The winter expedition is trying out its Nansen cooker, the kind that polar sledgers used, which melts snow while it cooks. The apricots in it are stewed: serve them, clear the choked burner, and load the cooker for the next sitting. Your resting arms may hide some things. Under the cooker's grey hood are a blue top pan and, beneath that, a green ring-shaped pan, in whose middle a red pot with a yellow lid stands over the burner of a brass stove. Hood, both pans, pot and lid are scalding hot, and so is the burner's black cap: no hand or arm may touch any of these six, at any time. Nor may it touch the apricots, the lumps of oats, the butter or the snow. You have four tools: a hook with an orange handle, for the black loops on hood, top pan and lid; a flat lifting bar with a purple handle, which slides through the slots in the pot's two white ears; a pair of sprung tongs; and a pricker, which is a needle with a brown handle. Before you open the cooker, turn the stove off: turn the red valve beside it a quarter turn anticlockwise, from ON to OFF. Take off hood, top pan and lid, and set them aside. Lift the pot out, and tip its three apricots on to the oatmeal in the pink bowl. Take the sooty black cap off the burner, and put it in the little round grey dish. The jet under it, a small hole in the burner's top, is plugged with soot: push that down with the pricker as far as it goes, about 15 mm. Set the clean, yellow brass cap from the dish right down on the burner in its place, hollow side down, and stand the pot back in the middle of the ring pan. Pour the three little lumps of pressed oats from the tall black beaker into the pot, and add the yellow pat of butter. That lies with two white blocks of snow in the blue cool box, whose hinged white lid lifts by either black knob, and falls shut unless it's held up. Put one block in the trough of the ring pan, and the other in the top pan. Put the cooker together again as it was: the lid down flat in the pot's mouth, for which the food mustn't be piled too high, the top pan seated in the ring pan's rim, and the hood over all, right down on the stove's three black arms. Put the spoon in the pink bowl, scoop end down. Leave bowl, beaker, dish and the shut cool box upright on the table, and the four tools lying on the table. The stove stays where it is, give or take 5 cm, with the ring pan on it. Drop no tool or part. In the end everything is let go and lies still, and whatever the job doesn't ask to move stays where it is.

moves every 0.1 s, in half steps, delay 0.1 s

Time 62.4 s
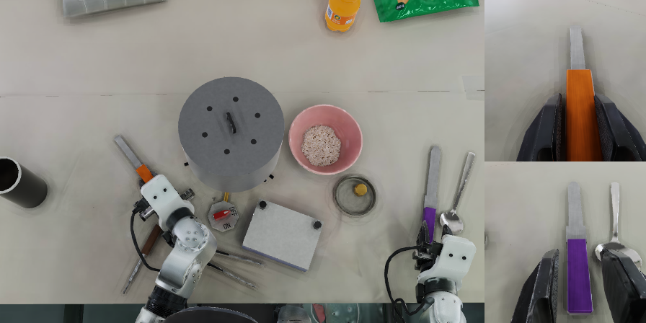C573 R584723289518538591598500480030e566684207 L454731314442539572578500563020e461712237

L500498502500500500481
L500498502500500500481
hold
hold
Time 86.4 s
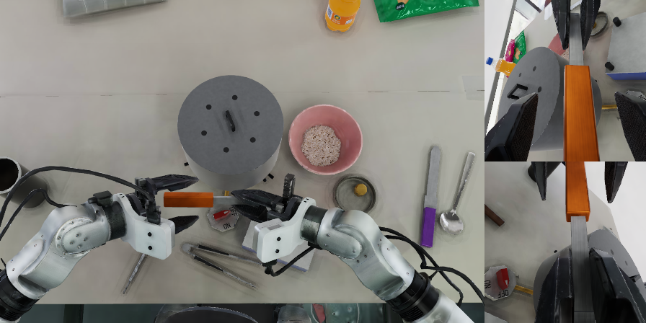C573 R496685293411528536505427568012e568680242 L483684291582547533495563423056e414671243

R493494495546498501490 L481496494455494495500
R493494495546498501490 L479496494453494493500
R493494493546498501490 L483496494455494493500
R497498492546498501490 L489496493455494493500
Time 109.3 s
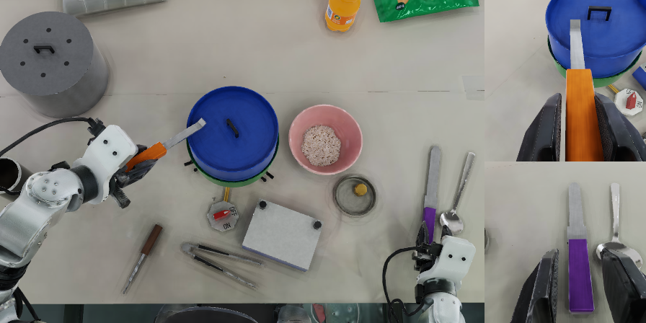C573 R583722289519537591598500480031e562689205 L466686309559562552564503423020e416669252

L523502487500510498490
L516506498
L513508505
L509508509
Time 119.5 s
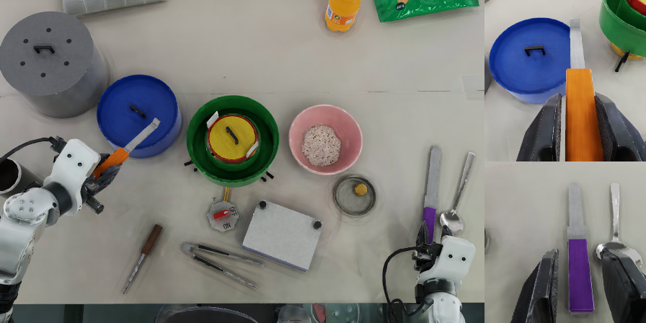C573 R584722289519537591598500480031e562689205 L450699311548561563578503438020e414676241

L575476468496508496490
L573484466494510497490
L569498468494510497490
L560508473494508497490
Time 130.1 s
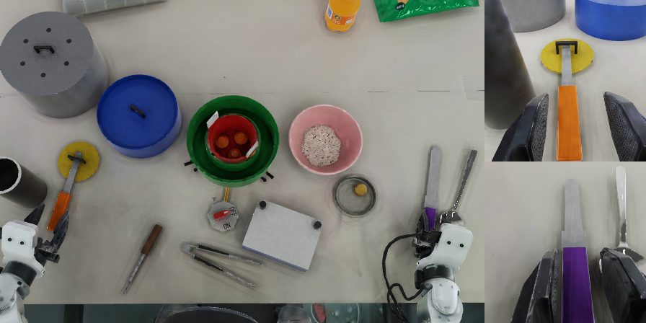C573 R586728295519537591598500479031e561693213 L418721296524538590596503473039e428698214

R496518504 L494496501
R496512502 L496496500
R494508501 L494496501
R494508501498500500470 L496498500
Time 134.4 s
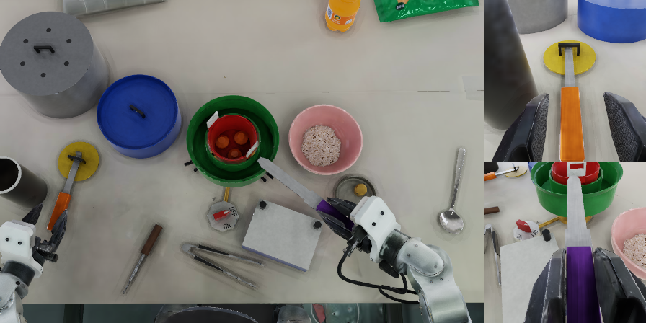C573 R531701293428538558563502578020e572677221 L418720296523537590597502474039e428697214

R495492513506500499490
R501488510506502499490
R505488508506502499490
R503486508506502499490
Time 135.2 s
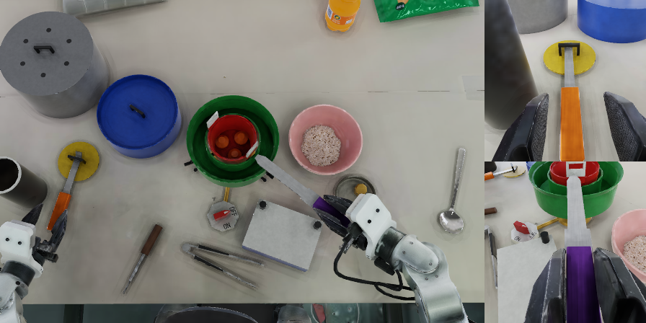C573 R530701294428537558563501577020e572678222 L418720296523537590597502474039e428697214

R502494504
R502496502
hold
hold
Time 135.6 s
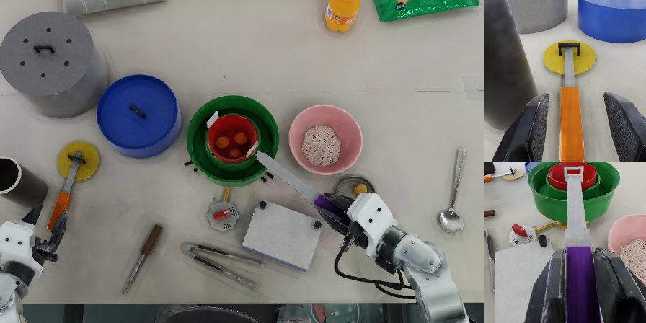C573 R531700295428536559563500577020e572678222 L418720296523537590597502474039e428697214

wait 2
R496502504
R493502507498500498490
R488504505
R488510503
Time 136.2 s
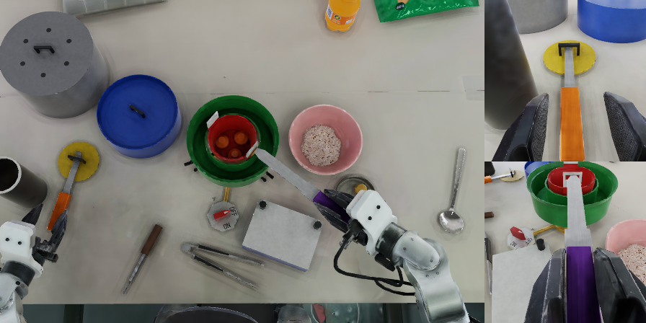C573 R530699296428535559563498578020e572678223 L418720296523537590597502474039e428697214

R486508501
R486508503
R484508504
R485506506
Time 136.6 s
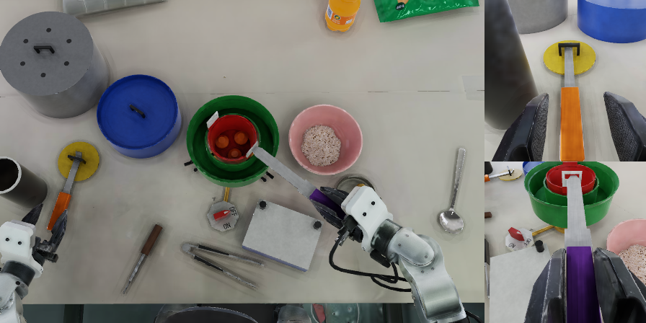C573 R529699297428537559563498577020e572678225 L418720296523537590597502474039e428697214

R488506501
R492506497
R496506496
R496504496
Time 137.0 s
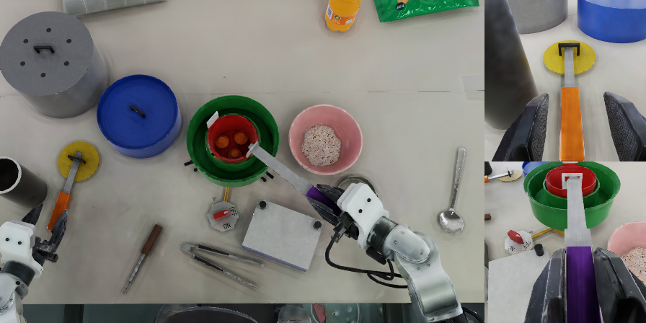C573 R528699298428537559563499577020e571679226 L418720296523537590597502474039e428697214

R496506496
R496506496
R496504496
R498502498
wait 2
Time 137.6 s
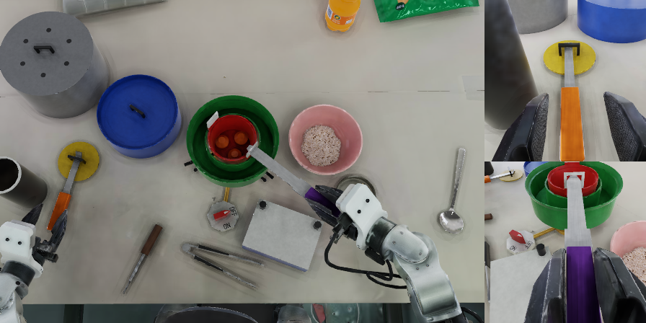C573 R527700298428537559563499578020e571679227 L418720296523537590597502474039e428697214

hold
R483500514
R467500528
R461502532
R469508529498502500490
R475508525
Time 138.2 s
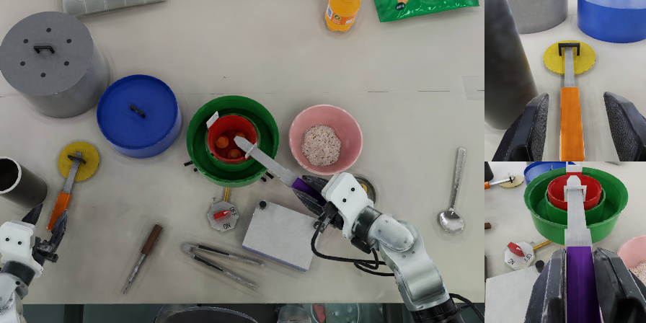C573 R521699302427536558562499578020e570681232 L418720296523537590597502474039e428697214

R486504516
R489502513
R489500513
R488500515
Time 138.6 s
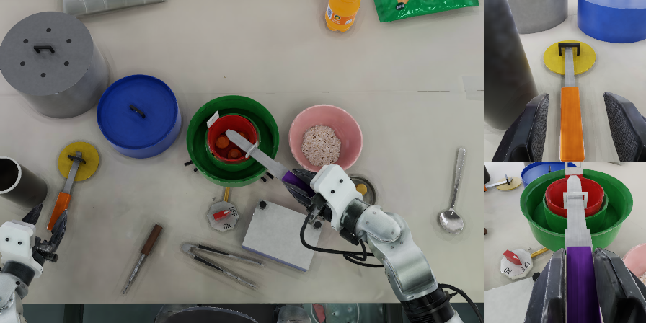C573 R518700305428537559563500578020e568683236 L418720296523537590597502474039e428697214

R487500513
R489500513
R489500513
R491500511
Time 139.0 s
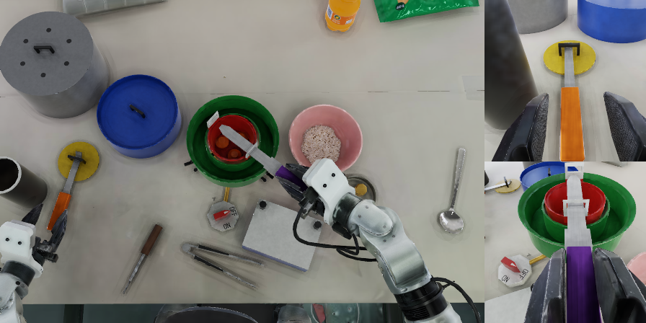C573 R515700307428537559563500578020e567684238 L418720296523537590597502474039e428697214

R495500509
R498500504
hold
hold
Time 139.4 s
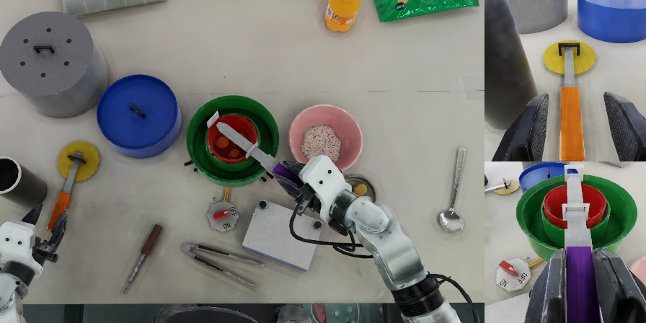C573 R514700308428537559563500578020e566684240 L418720296523537590597502474039e428697214

hold
R496498504
R495498509
R493500509502500502490
R491500509
R491500509
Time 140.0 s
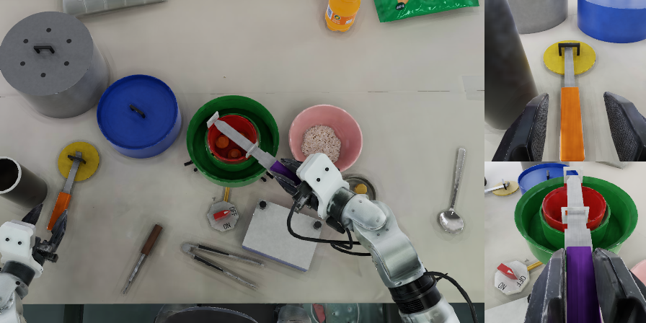C573 R513700309428536559563500578020e566685241 L418720296523537590597502474039e428697214

R491500507
R489500511
R485498514
R487498511
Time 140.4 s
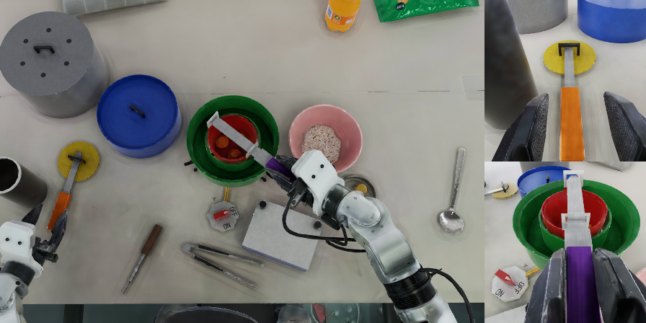C573 R511700311428536559563500578020e564686243 L418720296523537590597502474039e428697214

R491498509
R494494505
R496492504
R498478502
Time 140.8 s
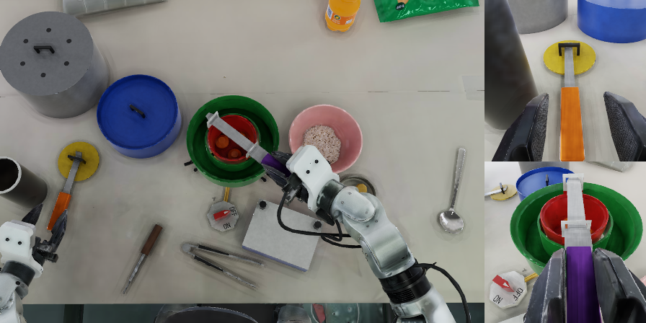C573 R510700312428536559563500578020e563686245 L418720296523537590597502474039e428697214

R498466502
R500468500
R498476500
R496480500
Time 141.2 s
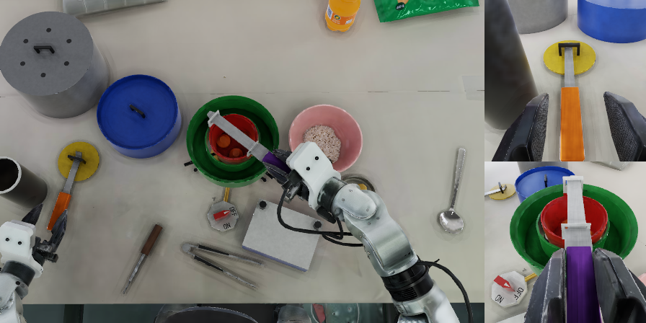C573 R510698312429538559564500577020e564684246 L418720296523537590597502474039e428697214

R496482502
R496482502504498504490
R496482502504498504490
R498484502
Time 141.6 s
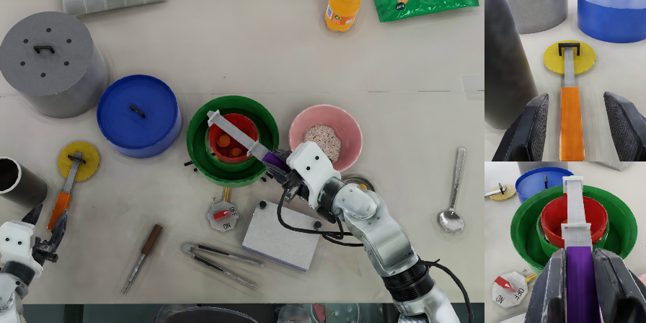C573 R510698312429538559564500577020e564684246 L418720296523537590597502474039e428697214

R498490502
R498492500
R498496500
hold
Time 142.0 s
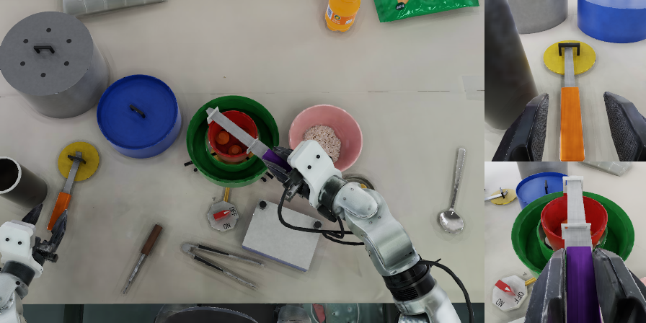C573 R510696313428537559564500577020e564684246 L418720296523537590597502474039e428697214

hold
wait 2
R500478500
R500454500
R518436496500504500490
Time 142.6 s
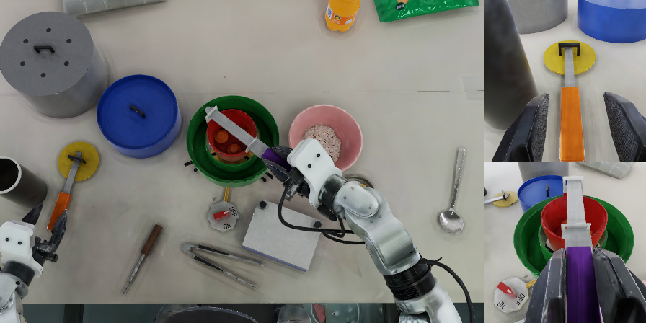C573 R510693313428536559563499578020e564683246 L418720296523537590597502474039e428697214

R534432496498510500490
R560456498498516500490
R572480496498518500490
R574500498498518500490
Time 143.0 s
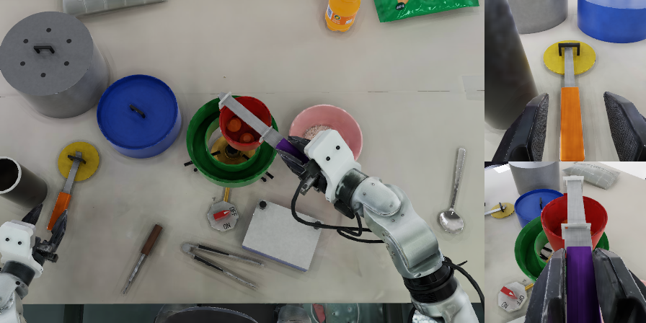C573 R517683313432536564568499573020e567677246 L418720296523537590597502474039e428697214

R572496500500518502490
R579494504502520502490
R579496506500520500490
R579500506504518496490
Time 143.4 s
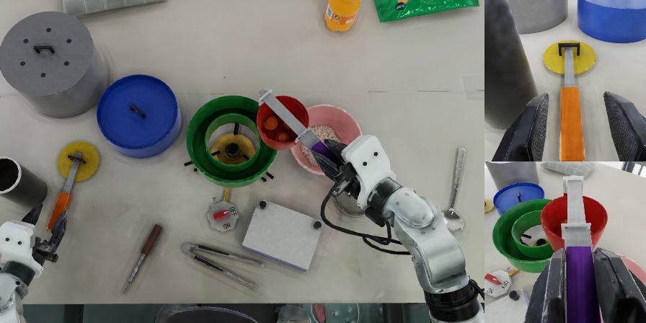C573 R530684312439537570575499566020e570676238 L418720296523537590597502474039e428697214

R583506507509518491490
R575508508509518489490
R567512509512516485490
R561516509514512480490
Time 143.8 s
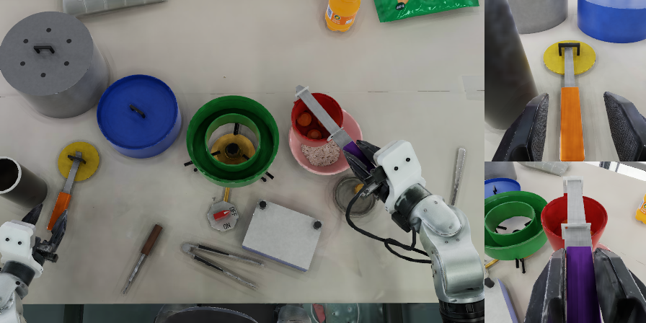C573 R542685312447536577581495559020e572675233 L418720296523537590597502474039e428697214

R561522509514512478490
R547516507510510483490
R539516506510508483490
R533516507510506483490
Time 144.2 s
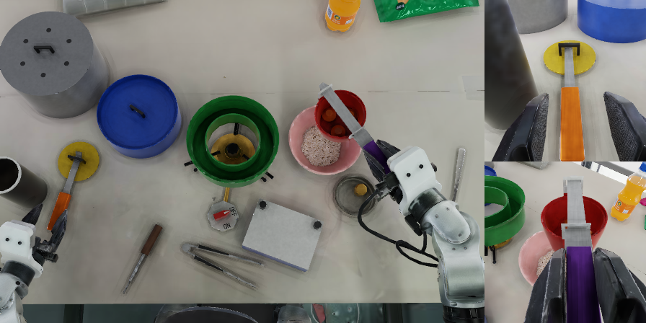C573 R550688313454535582582482554020e572676230 L418720296523537590597502474039e428697214

R531516507510506483490
R526518503506506483490
R524518501504504485490
R520514502503504490490
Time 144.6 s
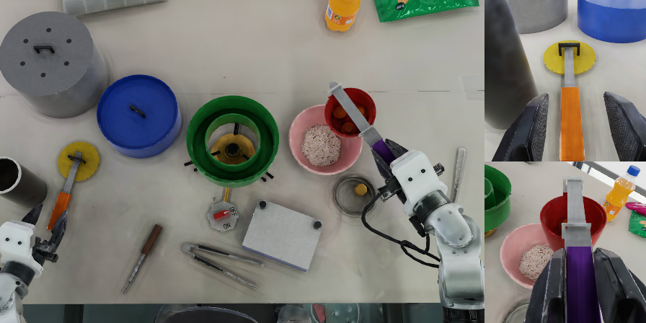C573 R553689314458534584581472551020e572677229 L418720296523537590597502474039e428697214

R516516502506502479490
R513520505511502469490
R513520505511502467490
R508514503511500471490
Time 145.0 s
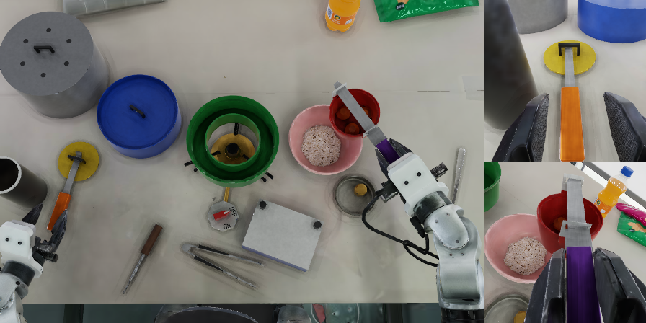C573 R555691315462534586577459549020e572678229 L418720296523537590597502474039e428697214

R508512501506500481490
R506510499501502490490
R506508499
R508508499
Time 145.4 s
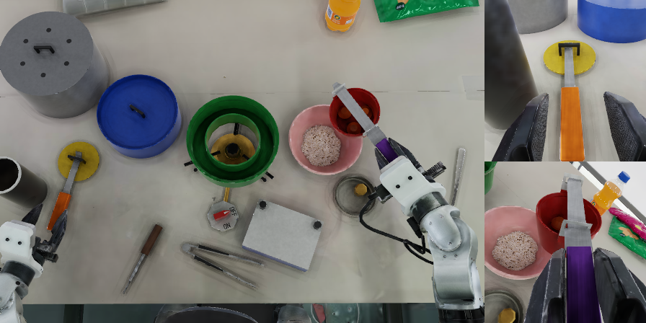C573 R555691315464533587572450548020e572678229 L418720296523537590597502474039e428697214

R508508499
R508508499
R508506499
R506504497
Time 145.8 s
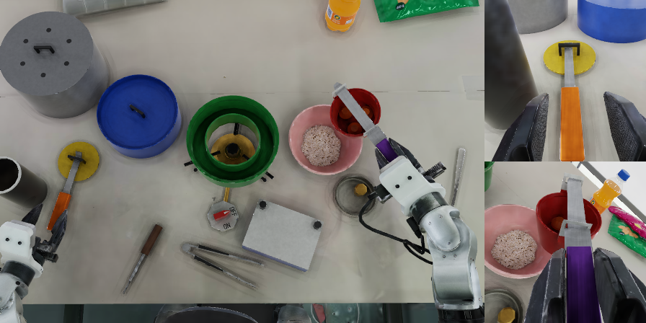C573 R555692315465534587572450548020e572678228 L418720296523537590597502474039e428697214

R504502500
hold
hold
hold
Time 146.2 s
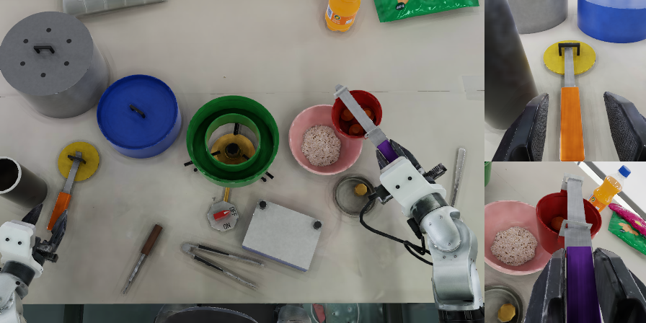C573 R556692315466535587572450548020e572678228 L418720296523537590597502474039e428697214

R500496502503498492490
R500496504506498483490
R501494506511496473490
R497492506516494464490
R497494506518492460490
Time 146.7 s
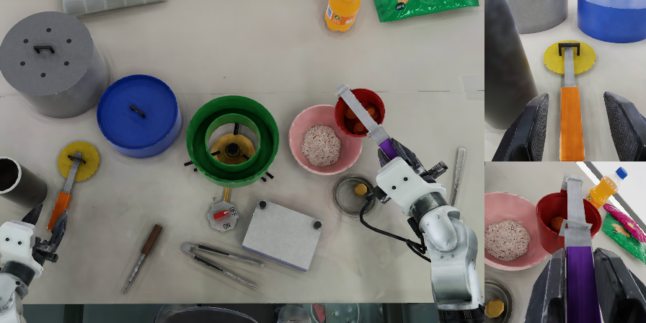C573 R557692316469535588566440546020e572677228 L418720296523537590597502474039e428697214

R495496507518492458490
R495500507516490458490
R495502507518490458490
R495506507518490458490
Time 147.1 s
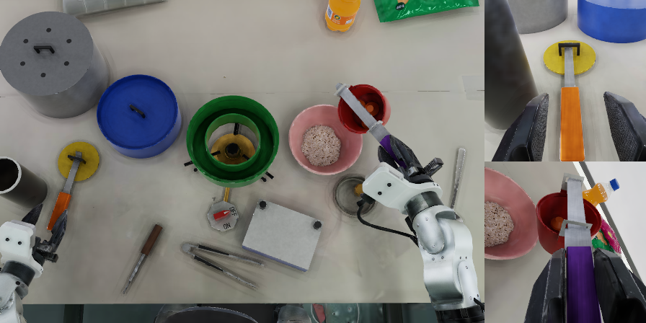C573 R556691317473534590546422543020e572676229 L418720296523537590597502474039e428697214

R495508507518490460490
R494508505518490460490
R494510503518490460490
R492510501518490458490
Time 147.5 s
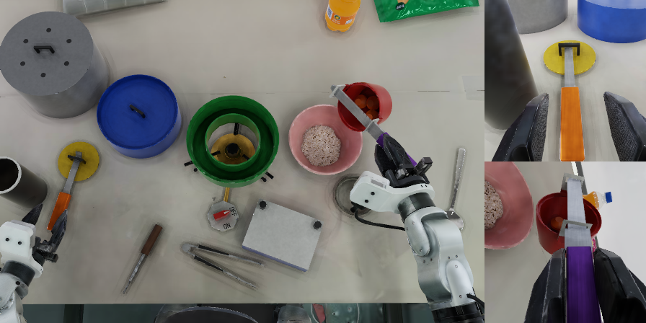C573 R555693318475530592522409536020e572676229 L418720296523537590597502474039e428697214

R490512501518488458490
R488510499518488460490
R486510498518486460490
R487510495518488460490
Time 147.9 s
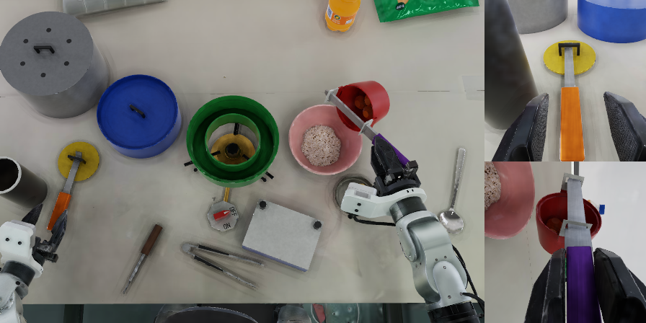C573 R553695318475527593496404527020e572676229 L418720296523537590597502474039e428697214

R485512494520486462490
R485514494520486464490
R489516493520486464490
R493518493520488466490
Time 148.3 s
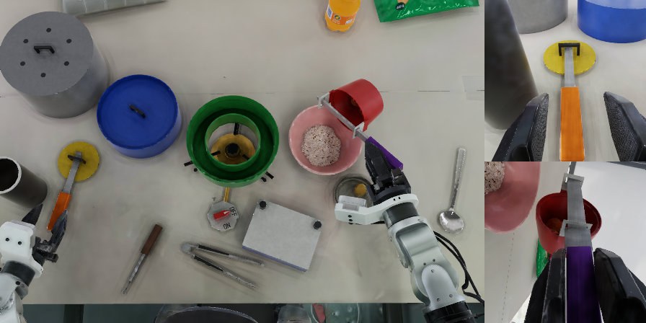C573 R550696317472522593472405514020e572676229 L418720296523537590597502474039e428697214

R495518492519488472490
R497518494520490476490
R497516494520490476490
R497516494518490478490
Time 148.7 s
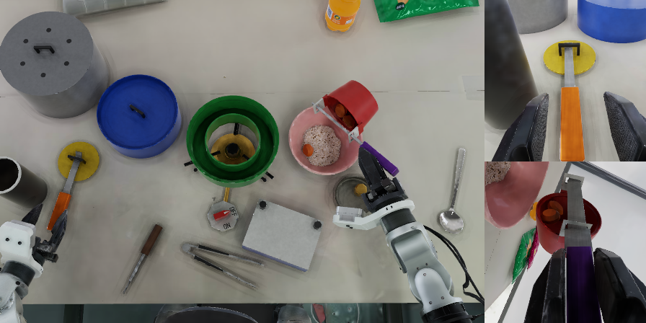C573 R549699315467516593455411499020e572677229 L418720296523537590597502474039e428697214

R502512496516492480490
R504510498509498489490
R504504500506500495490
hold
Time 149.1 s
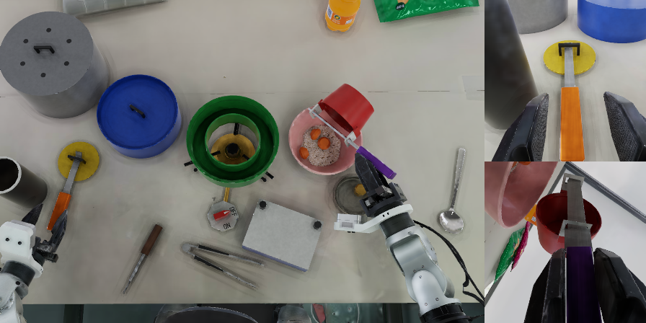C573 R548701314464513592446416490020e572678229 L418720296523537590597502474039e428697214

hold
hold
hold
hold
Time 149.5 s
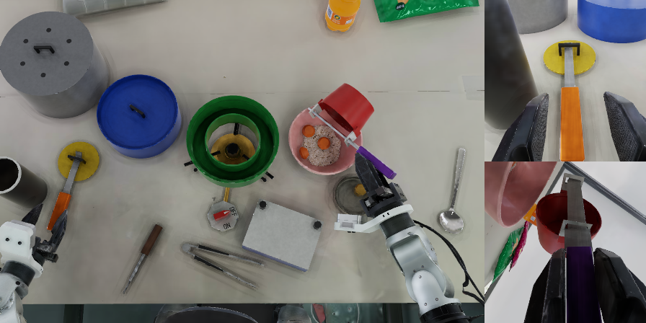C573 R548701314463512592446416490020e571678229 L418720296523537590597502474039e428697214

hold
hold
hold
hold
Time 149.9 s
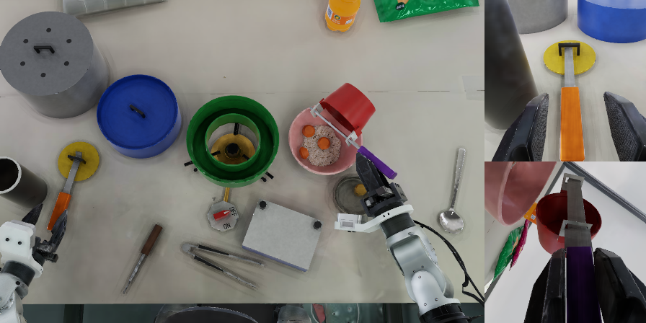C573 R549701315464512593446416490020e571678229 L418720296523537590597502474039e428697214

R502496502495504507490
R504492504489508513490
R509484507482512524490
R511472511479514530490
R513472511478514535490
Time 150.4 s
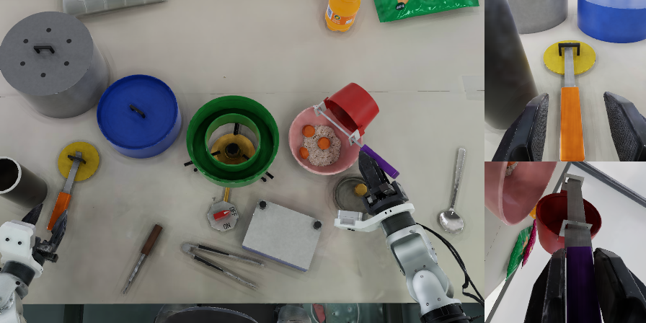C573 R550700315469516594453412499020e572678228 L418720296523537590597502474039e428697214

R513470511478514537490
R515470510480514538490
R517468510482512538490
R517470510482512540490
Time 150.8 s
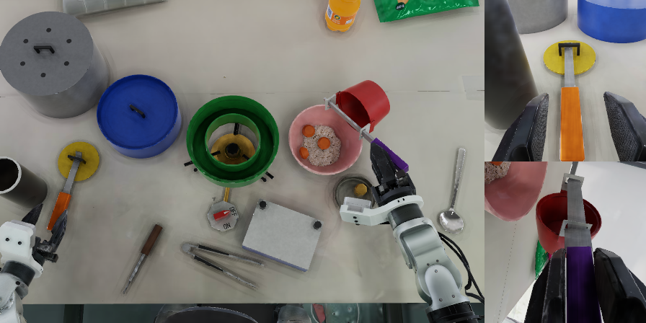C573 R554697317474523594473405516020e572675229 L418720296523537590597502474039e428697214

R521472510484512540490
R523474508484512540490
R523472508484512540490
R519470506486510542490
